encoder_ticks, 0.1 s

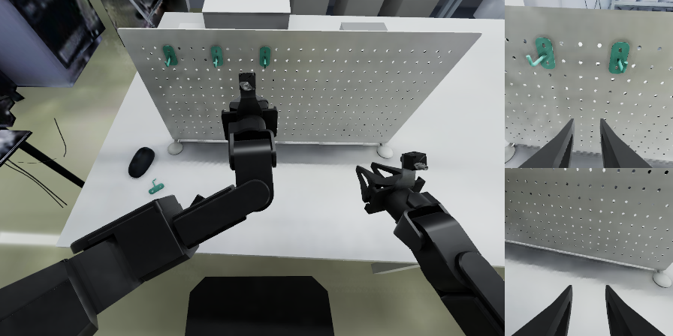R joints 19 28 11 -117 -23 -8 21, 461 -230 192, 91 22 -35, 23 -97 -1, 34. L joints 25 -8 -63 99 0 66 -39, 585 32 281, 98 5 -18, 6 -100 3, 27. Torso joints 23. Base. Camera 216 24 622, 50 0 -86, -1 -100 0
2265,2372,2168,722,1789,1961,2284,34,2334,1955,1337,3177,2048,2804,1599,27,23,0,0,2048

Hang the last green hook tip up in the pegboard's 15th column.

2265,2372,2168,722,1789,1961,2284,34,2283,1925,1384,3213,2050,2812,1525,38,23,0,0,2048
